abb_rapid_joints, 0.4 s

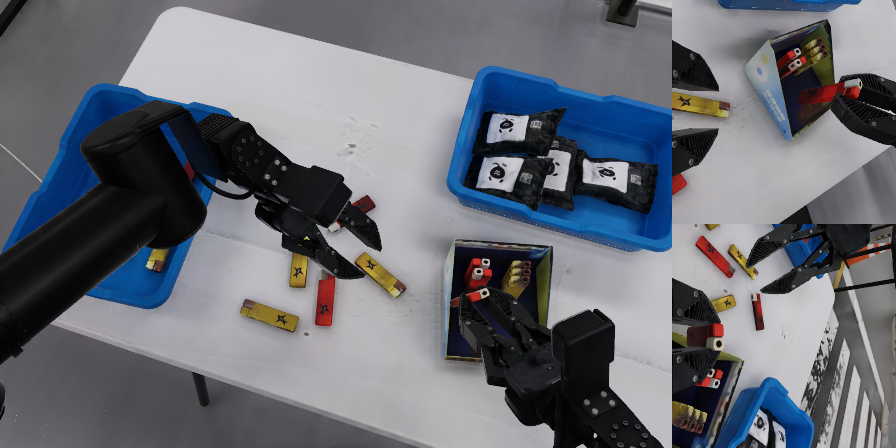R joints -4 -36 37 -123 -33 35 -8, 419 3 140, 64 60 -48, 67 -74 -3, 23. L joints -32 46 -41 -84 -2 -6 -69, 447 153 106, 1 -64 -77, -94 25 -22, 36. Camera 126 82 874, 42 14 -90, 31 -95 0
T_ROB_R: MoveAbsJ [-3.6,-36.3,37.2,-123.3,-33.0,35.2,-7.6], vmax, fine, tool0;
T_ROB_R: g_MoveTo 22.8;
T_ROB_L: MoveAbsJ [-32.1,45.9,-41.3,-83.8,-2.0,-6.2,-68.7], vmax, fine, tool0;
T_ROB_L: g_MoveTo 36.4;

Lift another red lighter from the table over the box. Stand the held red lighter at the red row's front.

T_ROB_R: MoveAbsJ [-2.7,-14.0,29.1,-125.2,-41.7,63.6,-39.2], vmax, fine, tool0;
T_ROB_R: g_MoveTo 12.0;
T_ROB_L: MoveAbsJ [-41.5,38.4,-52.0,-86.0,-22.4,9.6,-77.0], vmax, fine, tool0;
T_ROB_L: g_MoveTo 37.3;
